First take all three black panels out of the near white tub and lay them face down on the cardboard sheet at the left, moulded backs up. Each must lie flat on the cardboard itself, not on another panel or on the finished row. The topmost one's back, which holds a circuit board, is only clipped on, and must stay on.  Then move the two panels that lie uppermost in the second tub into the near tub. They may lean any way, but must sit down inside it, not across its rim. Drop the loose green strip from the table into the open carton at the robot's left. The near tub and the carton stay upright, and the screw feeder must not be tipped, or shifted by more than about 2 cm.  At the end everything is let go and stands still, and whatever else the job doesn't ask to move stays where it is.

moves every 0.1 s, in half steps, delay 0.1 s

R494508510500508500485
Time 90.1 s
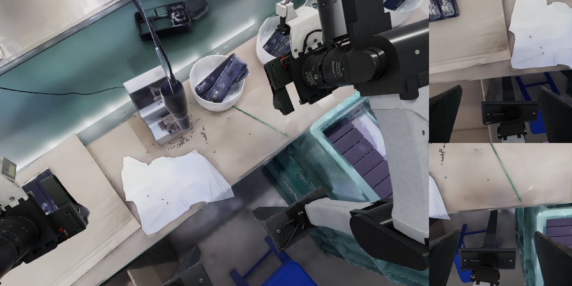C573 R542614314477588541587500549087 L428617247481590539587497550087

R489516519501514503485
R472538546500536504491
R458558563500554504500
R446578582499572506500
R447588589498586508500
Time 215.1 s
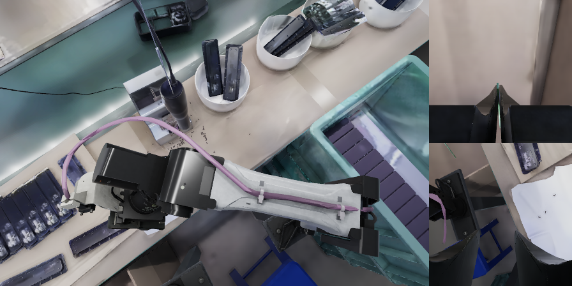C573 R461630247441572463483534593041 L393696130467592477441499581001

L497498501499500502540
L498498499499500502540
L497498501499500502522
L497498501499500502516
L498498499499500502506
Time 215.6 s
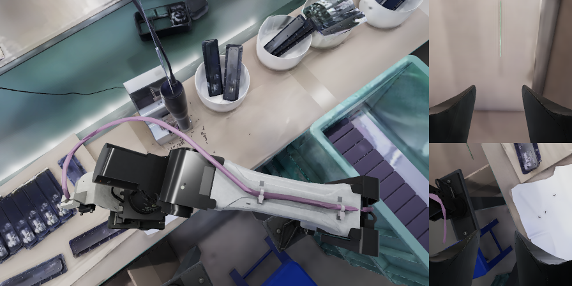C573 R461630247441572463483534593041 L393696130467592478441499581058

hold
hold
hold
hold
hold
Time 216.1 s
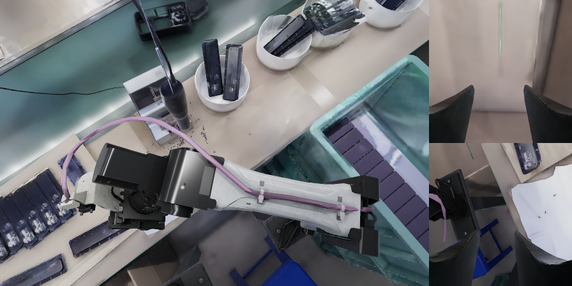C573 R461630247441572463483534593041 L393696130467592477441499581058

L502488504
L504476505
L508438507
L510400506
L499366497493500508500
L488350486490500513500
L484376484490500513500
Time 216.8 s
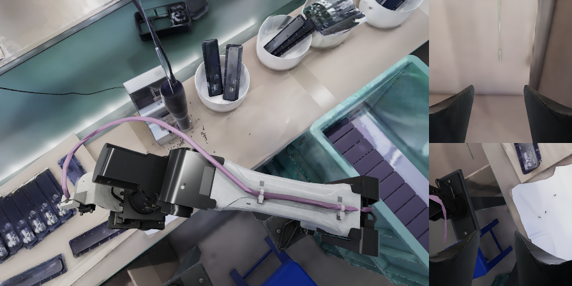C573 R461630247441572463483534593041 L398682133471594481441498581058

L488408486491500511500
L490444489494500506500
L493462491495500504500
L490466489494500506500
L492468490494500506500
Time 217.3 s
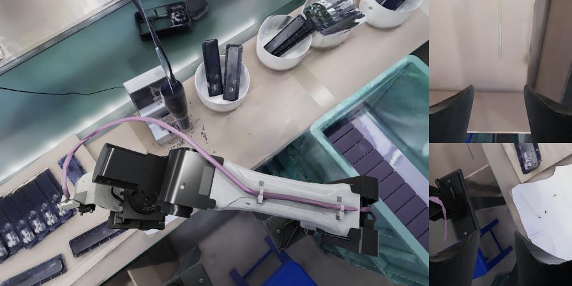C573 R461630247442572463483534593041 L397675133470593479441499580058

L492468490494500506500
L492468490494500506500
L492472490494500506500
L494480494
L499492497
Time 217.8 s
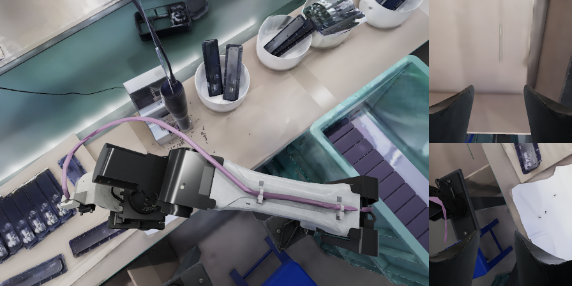C573 R461630247442572463483534593041 L396671132467592477441499580058

hold
hold
hold
hold
hold
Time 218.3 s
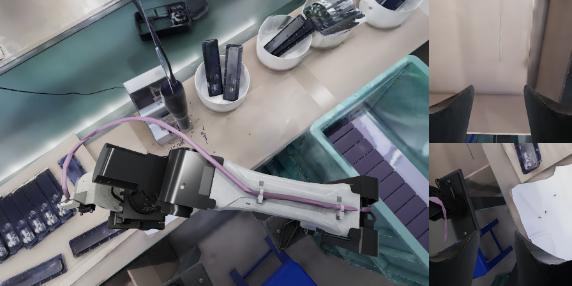C573 R461630247442572463483534593041 L396671131467591477441499580058

hold
hold
hold
hold
hold
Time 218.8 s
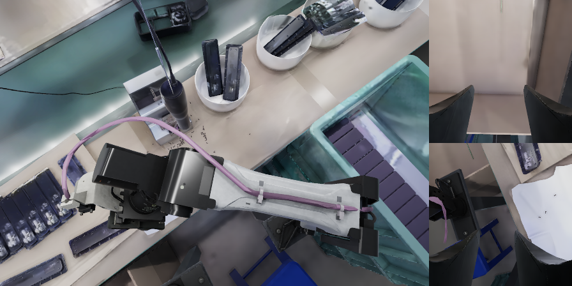C573 R461630247442572463483534593041 L396671131467591477441499580058

hold
hold
hold
hold
hold
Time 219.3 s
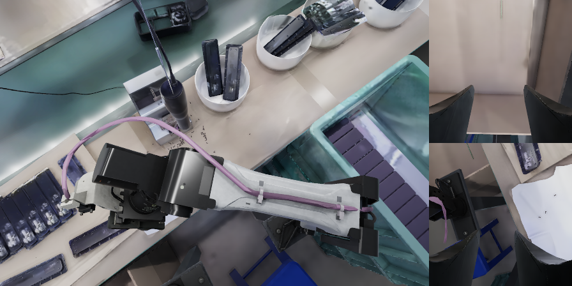C573 R461630247442572463483534593041 L396671131467591477441499580058

done
